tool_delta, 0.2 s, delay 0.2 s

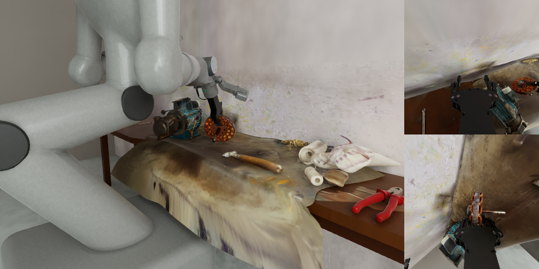R 71 174 1067, 27 82 51, -28 57 -77, 29. L -84 -14 1394, 76 56 34, 41 0 -91, 69. Camera 283, 0 21 98, 100 0 0

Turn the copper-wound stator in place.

R491495506510514525471
